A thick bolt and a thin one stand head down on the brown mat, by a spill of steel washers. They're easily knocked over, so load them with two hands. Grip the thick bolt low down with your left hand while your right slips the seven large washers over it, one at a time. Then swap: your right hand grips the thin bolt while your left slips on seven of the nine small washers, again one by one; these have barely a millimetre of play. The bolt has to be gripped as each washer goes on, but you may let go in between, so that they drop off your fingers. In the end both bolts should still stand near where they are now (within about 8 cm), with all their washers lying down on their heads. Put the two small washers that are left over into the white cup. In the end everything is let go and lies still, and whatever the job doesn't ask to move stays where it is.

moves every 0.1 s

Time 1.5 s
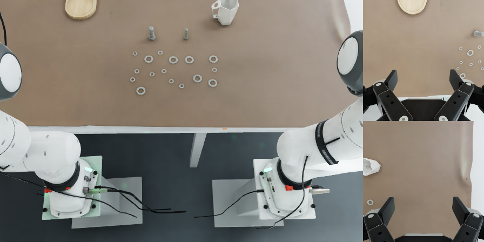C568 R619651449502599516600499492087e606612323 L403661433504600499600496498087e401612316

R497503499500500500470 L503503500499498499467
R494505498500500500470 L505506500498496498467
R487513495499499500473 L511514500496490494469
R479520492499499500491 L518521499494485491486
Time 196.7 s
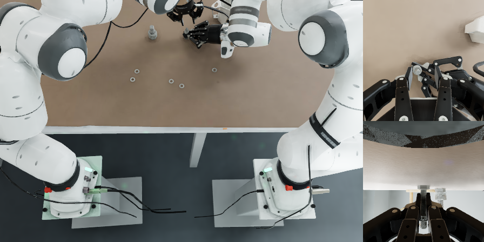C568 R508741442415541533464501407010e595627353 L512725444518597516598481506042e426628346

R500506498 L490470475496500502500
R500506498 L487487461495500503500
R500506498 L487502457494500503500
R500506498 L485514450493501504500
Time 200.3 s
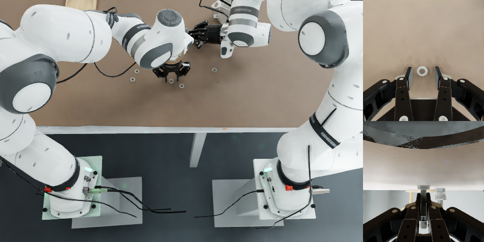C568 R507741442415541533464501407010e595627353 L495745390500600501600500508042e419616324

R501506498 L498510494
R501506498 L498510494
R501506498 L499509495
R501506498 L500506496
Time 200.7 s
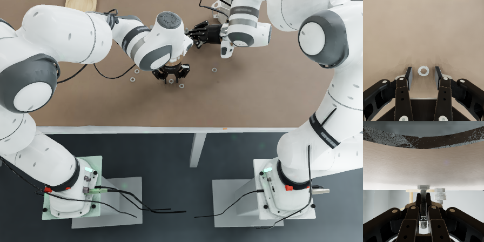C568 R507741442415541533464501407010e595627353 L495747389500600501600500508042e420616324

R501506498 L500502498
R501506498 L500500500
R501506498
R501506498
R501506498
R501506498
R501506498
R501506498 L500499500500500500460
R501506498 L500499500500500500460
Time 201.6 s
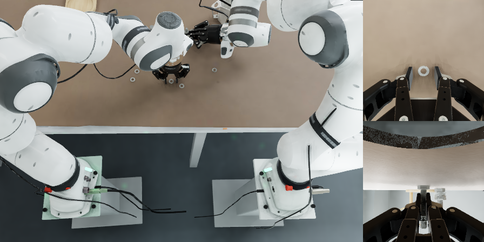C568 R507741442415541533464501407010e595627353 L495747389500600501600500508032e420616324

R501506498 L500498500500500500460
R501506498 L499499499500500500476
R501506498 L499499499500500500482
R501506498 L499499499500500500482
R501506498 L499496499500500500482
R501506498 L499493499
R501506498 L500483501
R501506498 L500474502
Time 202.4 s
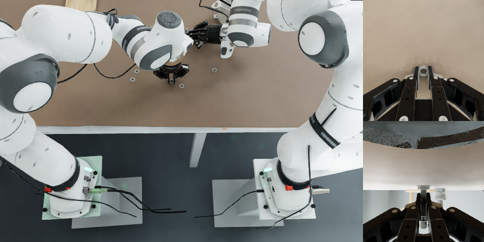C568 R507741442415541533464501407010e595627353 L495746389500600501600500508018e419616324

R501506498 L502466514501500499490
R501506498 L503462524501500498490
R501506498 L504464534502500497490
R501506498 L505470541502501496490
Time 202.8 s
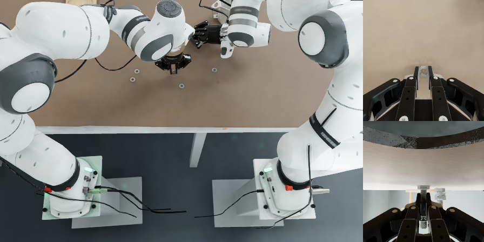C568 R507741442415541533464501407010e595627353 L497738397503600505600497509018e418616324

R501506498 L504477538501502496490
R501506498 L506482540501502497490
R501506498 L509486542501502496490
R501506498 L511488541500502496490
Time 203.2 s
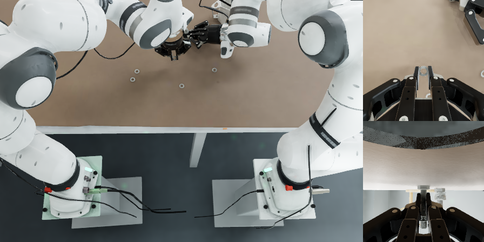C568 R507741442415541533464501407010e595627353 L498733408507599509599492509018e418616326

R501506499 L513489544501503496490
R501506499 L514488547501502496490
R501506499 L513488544501502496490
R501506499 L513487546502502495490
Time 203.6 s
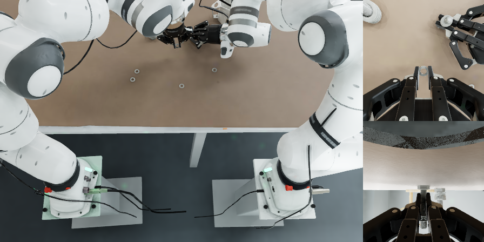C568 R507741442415541533464501407010e595627353 L501730421511599511599488509018e420619332

R501506499 L512487545502503495490
R501506499 L511488540501503496490
R501506499 L512489536501503496490
R501506499 L512491530501502496490
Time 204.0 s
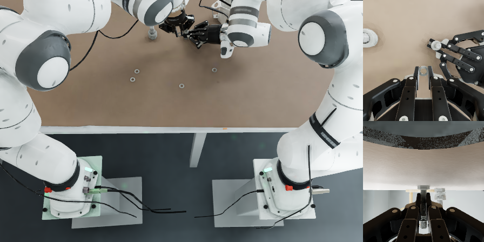C568 R507741442415541533464501407010e595627353 L503727432514598514598485508018e422622337

R501506499 L512492526501502497490
R501506499 L509494519500502497490
R501506499 L509495516500502498490
R501506499 L509496514
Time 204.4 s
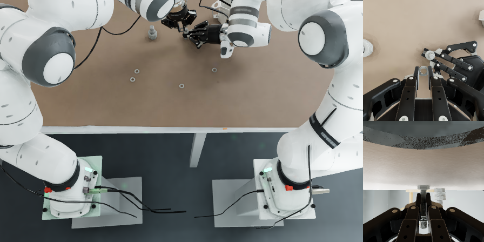C568 R507741442415541533464501407010e595627353 L505727436516598515598483508018e423623340

R501506499 L509497514
R501506499 L509497513
R501506499 L507497511
R501506499 L508497510
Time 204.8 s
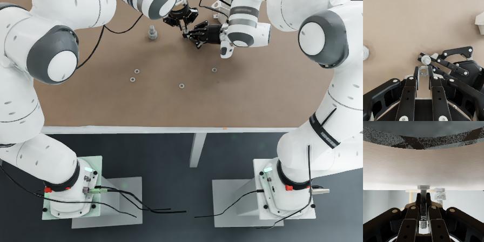C568 R507741442415541533464501407010e595627353 L507727439517597515598482509018e424625342

R501506499 L508497510499503500490
R501506499 L507497508499503500490
R501506499 L506496506499503501490
R501506499 L504496504499503501490
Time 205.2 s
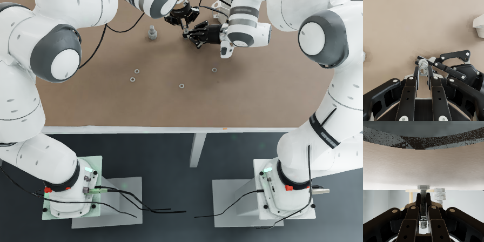C568 R507741442415541533464501407010e595627353 L509728440517597515598481509018e425626344

R501506499 L503495503499503501490
R501506499 L502495502499503501490
R501506499 L502494501499503501490
R501506499 L502495501
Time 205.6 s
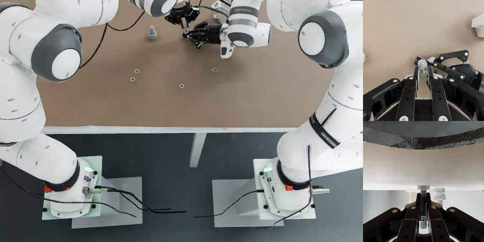C568 R507741442415541533464501407010e595627353 L509727441517597515598482507018e425627344

R501506499 L502497501
R501506499
R502506499
R502506499
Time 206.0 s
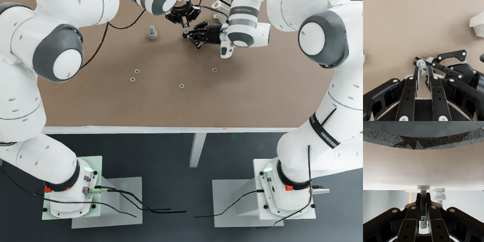C568 R507741442415541533464501407010e595627353 L509727441517598514598482506018e425627344

R502506499
R501506499
R502506499
R502506499
R502506499 L500502500
R502506499 L500504500
R502506499 L500507500
R502506499 L501509500
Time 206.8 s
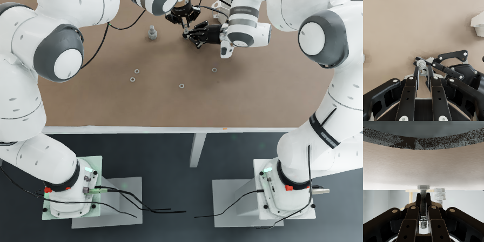C568 R507741442415541533464501407010e595627353 L509728441517598514598482506018e426627345

R502506499 L501510501
R502506499 L501510501
R502506499 L501508502
R502506499 L502507503
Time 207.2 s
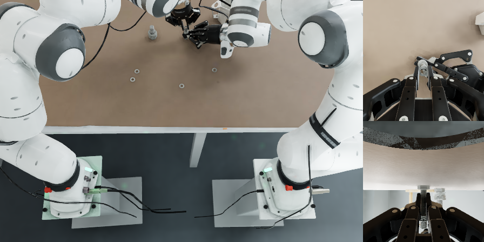C568 R507741442415541533464501407010e595627353 L509730441516598512598483506018e426628346

R502506499 L502506503
R502506499 L503506504
R502506499 L504505504
R502506499 L504505505
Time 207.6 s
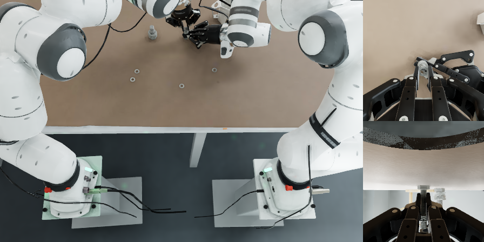C568 R507741442415541533464501407010e595627353 L509731441516598512598483506018e426628346

R502506499 L505505506
R502506499 L505505507
R502506499 L503506505
R502506499 L501508503
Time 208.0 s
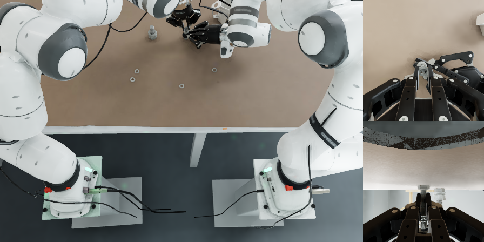C568 R507741442415541533464501407010e595627353 L510732441516598512598483507018e427629346

R502506499 L501508502
R502506499 L501508502
R502506499 L501507501
R502506499 L501505501
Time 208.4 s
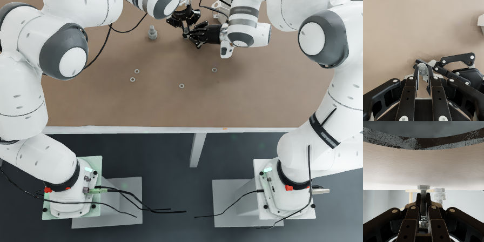C568 R507741442415541533464501407010e595627353 L510733441517598512598482507018e427629347

R502506499 L501503501
R502506499
R502506499
R502506499 L500498501
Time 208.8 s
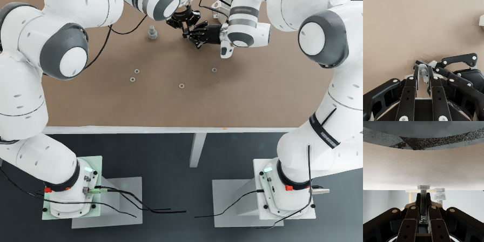C568 R507741442415541533464501407010e595627353 L510734442517598513598482507018e427630347

R502506499 L500497501
R502506499 L500497501
R502506499 L500497500
R501506499 L500497500
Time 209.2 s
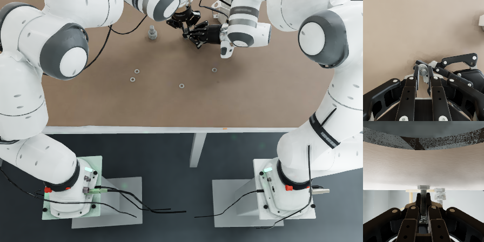C568 R507741442415541533464501407010e595627353 L510734442517598514598482506018e427630347

R501506499 L500497500
R501506499 L500497500
R501506498 L500497500
R501506498 L500497500501499500514
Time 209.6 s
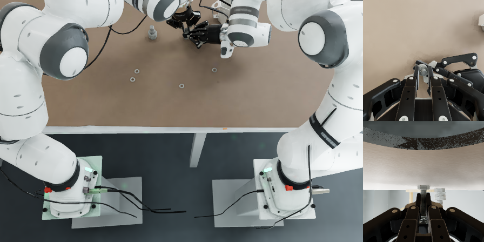C568 R507741442415541533464501407010e595627353 L510734442517598514598482506018e427630347

R501506498 L500497500500499500513
R501506498 L500497500500499500513
R501506498 L498499498499499501505
R501506498 L496498497498499501511
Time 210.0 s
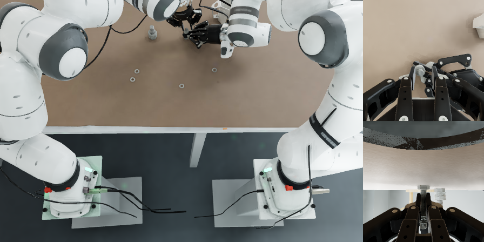C568 R507741442415541533464501407010e595627353 L511732442518597516598481506031e427629347

R501506498 L496496497498499501511
R501506498 L496486497498500501511
R501506498 L496476497
R501506498 L486473488497500503500
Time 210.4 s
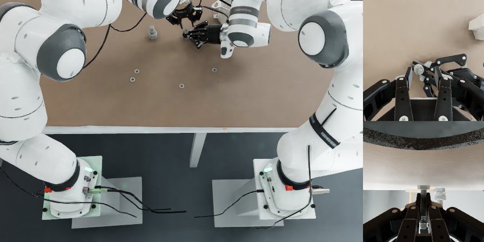C568 R507741442415541533464501407010e595627353 L511728443518597517598481506042e426628345

R501506498 L477474480496500504500
R501506498 L467487471495500504500
R501506498 L459500464494500505500
R501506498 L456509462493500504500
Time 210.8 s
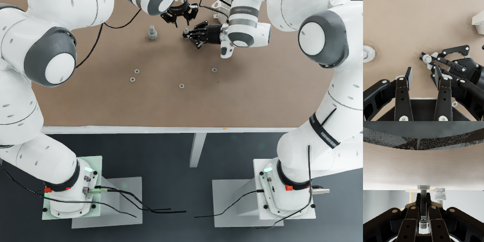C568 R507741442415541533464501407010e595627353 L504723437514598516599484506042e423623339

R501506498 L454513460493500504500
R501506498 L455512459493500504500
R501506498 L458511460493501503500
R501506498 L458510460493501502500
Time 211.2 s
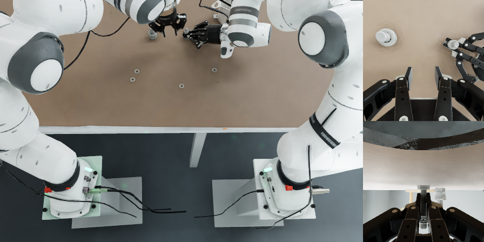C568 R507741442415541533464501407010e595627353 L494726430509599513599490508042e419619334

R501506498 L458509459493502502500
R501506498 L459509461494502502500
R501506498 L459509460494502502500
R501506498 L459509460494502502500
